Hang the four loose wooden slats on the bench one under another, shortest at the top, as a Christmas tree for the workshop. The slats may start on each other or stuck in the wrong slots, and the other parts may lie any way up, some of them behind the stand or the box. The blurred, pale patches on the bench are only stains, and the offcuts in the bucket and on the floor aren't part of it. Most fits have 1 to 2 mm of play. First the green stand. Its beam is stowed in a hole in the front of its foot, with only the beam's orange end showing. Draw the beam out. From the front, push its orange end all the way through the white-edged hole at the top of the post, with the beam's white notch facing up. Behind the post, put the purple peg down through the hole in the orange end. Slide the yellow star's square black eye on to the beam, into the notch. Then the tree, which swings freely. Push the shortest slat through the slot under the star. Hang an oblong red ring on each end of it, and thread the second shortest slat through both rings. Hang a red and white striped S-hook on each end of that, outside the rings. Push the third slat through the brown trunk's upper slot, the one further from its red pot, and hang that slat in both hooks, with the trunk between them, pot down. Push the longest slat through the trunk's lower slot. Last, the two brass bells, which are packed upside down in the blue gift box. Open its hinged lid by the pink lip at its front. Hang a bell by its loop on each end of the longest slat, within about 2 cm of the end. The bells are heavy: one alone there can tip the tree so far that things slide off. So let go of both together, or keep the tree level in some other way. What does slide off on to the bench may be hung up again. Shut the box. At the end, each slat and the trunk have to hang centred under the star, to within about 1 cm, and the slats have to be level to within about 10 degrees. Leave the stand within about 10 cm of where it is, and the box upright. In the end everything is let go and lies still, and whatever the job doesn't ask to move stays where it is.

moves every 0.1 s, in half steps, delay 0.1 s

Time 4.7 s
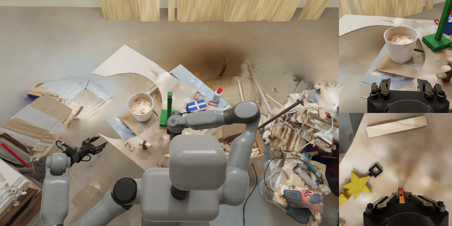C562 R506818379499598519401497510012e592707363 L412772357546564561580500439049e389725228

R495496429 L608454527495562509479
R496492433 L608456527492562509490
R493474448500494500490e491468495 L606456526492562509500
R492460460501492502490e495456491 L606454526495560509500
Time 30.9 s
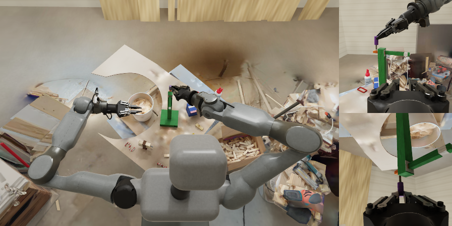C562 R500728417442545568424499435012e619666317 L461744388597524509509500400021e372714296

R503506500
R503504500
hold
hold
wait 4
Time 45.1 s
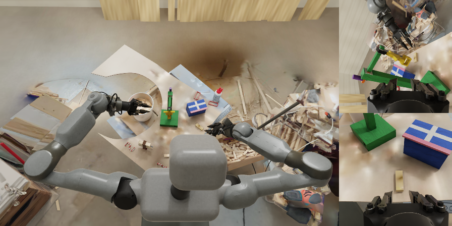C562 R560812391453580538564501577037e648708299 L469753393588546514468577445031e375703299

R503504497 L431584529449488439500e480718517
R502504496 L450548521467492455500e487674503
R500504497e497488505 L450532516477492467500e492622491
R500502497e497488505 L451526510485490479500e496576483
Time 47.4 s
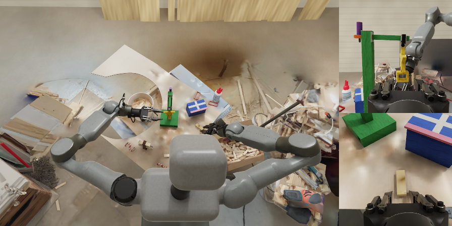C562 R554822395454580538565501576037e641702318 L489764389599508493493500400045e379728320

R501500502500500500463 L497502503
R501500502500500500474 L498504501
R501500502500500500483 L497504500
R500500500500500500483
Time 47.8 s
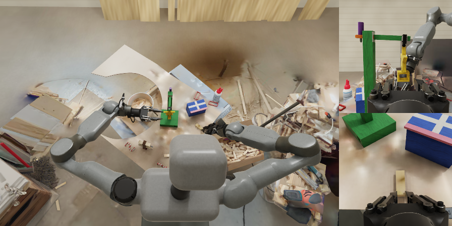C562 R554822396454580538565501576018e641702318 L489764390599508494494500400045e379728319

R500500500500500500483
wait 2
R496474498501498502490
R492446499
R475422498505494506490
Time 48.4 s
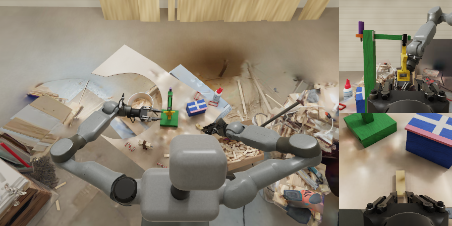C562 R553818395453580538564501577018e642702315 L489764390599508494494500400045e379728319

R459414495506490510490e517502457
R443410488507484512490 Le502486506
R430400491510480515490 Le502484506
R422396487513478515490
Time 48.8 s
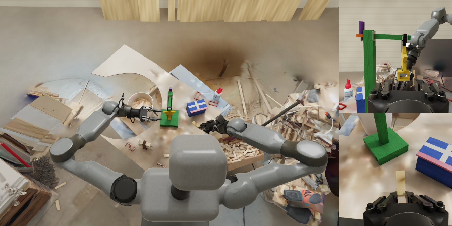C562 R543801392443575535555503583018e644700309 L488764390599508494494500400045e379727319

R420398486513478515490
R418398483511478517490
R418398483511478517490
R418398483511478517490
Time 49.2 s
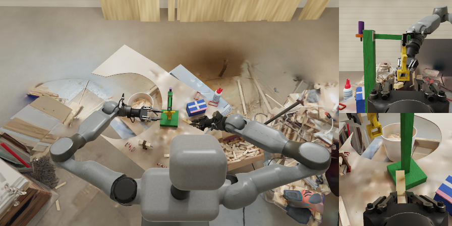C562 R527781389430565530542503591018e643698308 L489764390599508494494500400045e379727320

R418400480510476515490e490488516
R451440489506486508490e495496512
R483480499
hold
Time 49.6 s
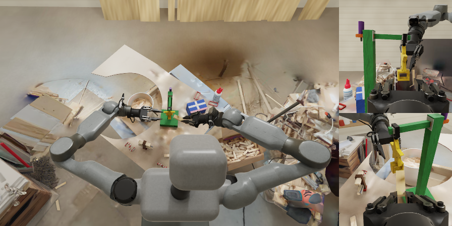C562 R517769386423558526532501595018e642696310 L489764390599508494494500400045e379726319

hold
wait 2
R497500505502492499490 L524502498501492502500
R495500509502486499490 L547504497504482502500
R496502517502486499490 L552504488501488502500
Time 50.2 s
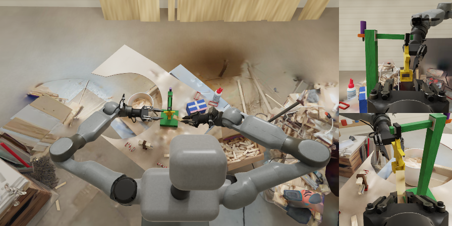C562 R516769387422558522528501596018e641695312 L493764391600509501501501400045e379726319

R494502515502486499490 L545504486500494500500
R498502510502490499490 L523502494
R501502507 L508502494
L500502497498500501460
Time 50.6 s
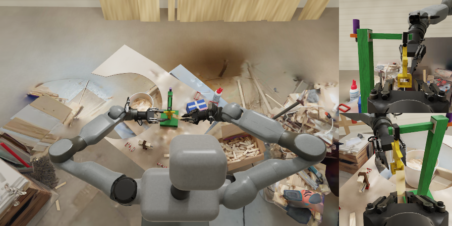C562 R515769389421558517521500598018e639693315 L499764389600509504504502400045e378726318

L499504498498500501460
L499502498500500500466
L498502501500500500471
L498502501500500500471
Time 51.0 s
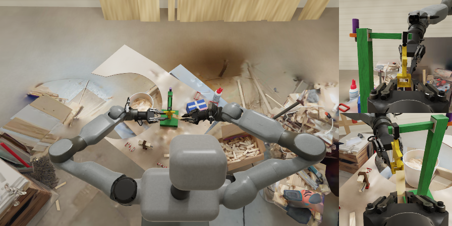C562 R515769389421559517521500598018e638693316 L499765389600509504504501400030e378726318

L500502500500500500471
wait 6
R494500500
R487500500501500502490
R484498500
R485500497
R491502495
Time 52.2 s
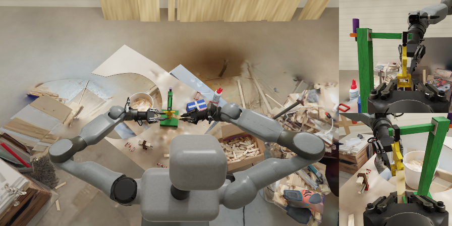C562 R513769389420558518521499598018e638693317 L499765389600509504504501400030e378726318

R496506493
R498508491
R499508493
R497502497498492491490
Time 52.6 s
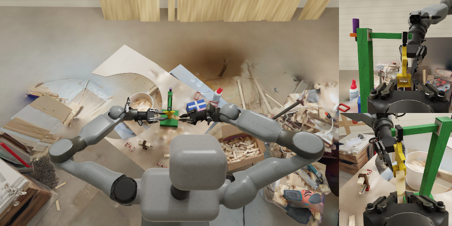C562 R512769388420558518521499598018e636691318 L499765389600509504504501400030e378726318

R496496501496484480490
R492490506496476470490
R488488507496474467490
R485486510499472464490
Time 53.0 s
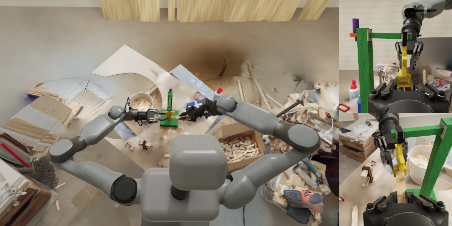C562 R512768390430571506508500600018e628683324 L499765389600509504504501400030e378726318

R482486513500472463490
R486490509502484477490
R493496504502494493490
hold
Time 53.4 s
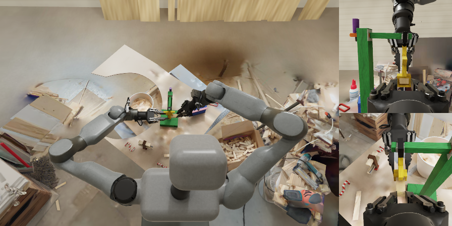C562 R509766391441581498495499600018e616673331 L499765389600509504504501400030e378726318

hold
R489502499
R476502499
R470502499
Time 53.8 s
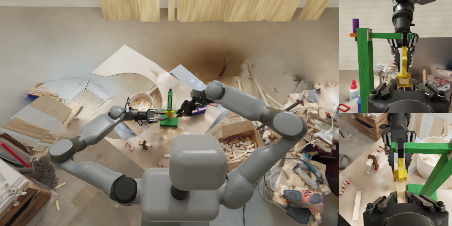C562 R508766391441581498495499600018e615673332 L499765389600509504504501400030e378726318

R473500499
R486500499
R494500500
hold
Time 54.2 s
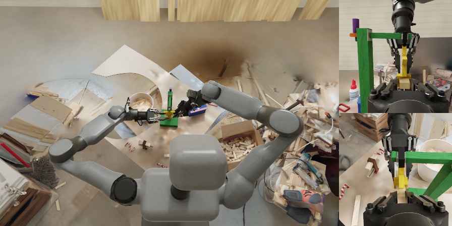C562 R504766391442581498495499600018e612673334 L499765389600509504504501400030e378726318

hold
L500500500500500500514
L500500500500500500511
L500500500500500500509
hold
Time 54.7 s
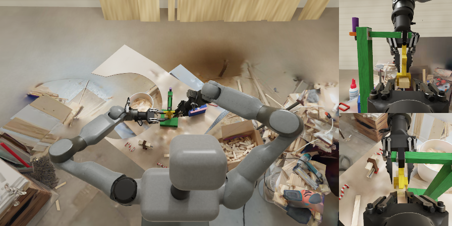C562 R504766391442581498495499600018e612673334 L499765389599509504504501400039e378726318

hold
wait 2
R500500500500500500514 L479496500
R500500500500500500513 L460494499
R511484501500500500511 L434496503500496503500
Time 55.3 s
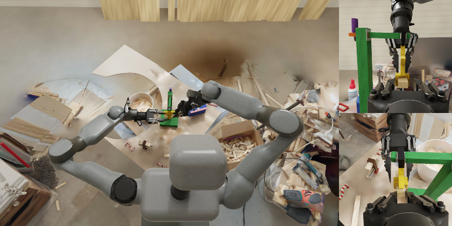C562 R504766391442581498495499600027e613672333 L495765388600509503503501400039e377726315

R521468500 L423498502500496506500
R542462512500504500500 L402504501499494511500
R555468519 L389510502499494514500
R572494536500508497521 L376514502499490517500
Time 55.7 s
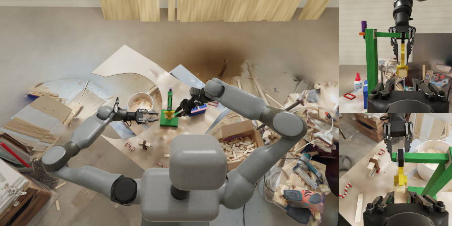C562 R511760392442581497496500600030e615672330 L477765388599515506506501400039e374725306

R581514547499512496521 L374520502497488518500
R593540558496516495514 L422510503499492511500
R599556566496516495500 L474502503
R603568567495518494500
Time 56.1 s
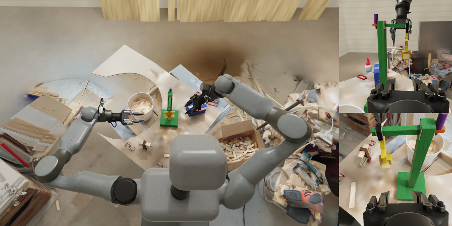C562 R527766403444583502504501600050e619675329 L461768388597523511511500401039e372724298

R602570566495518494500
R601568564495516497500
R602570566495516497500
R605572566495518494500
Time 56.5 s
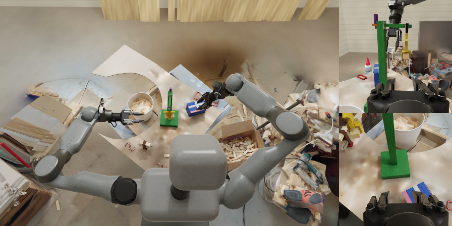C562 R546778416447585505515503599050e621682333 L461768388597524511511500401039e372724298

R602572563495516491500e504546530
R601574561497512487500e495546538
R595574564497512484500
R594578562496508480500
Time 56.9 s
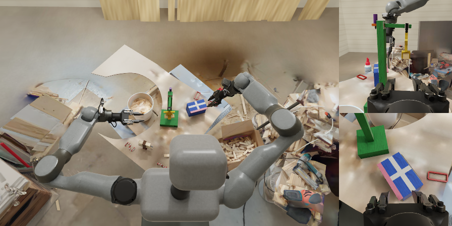C562 R566792429455589509525503597050e619689340 L461768388597524511511500401039e372724298

R594582559496504477500
R596584558497504474500
R596582558498504473500
R557552533499502483500
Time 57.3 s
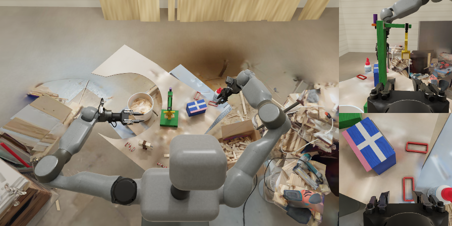C562 R585807442470595509529500596050e613696349 L461768388597524511511500401039e372724298

R521522509498502494500
hold
hold
hold
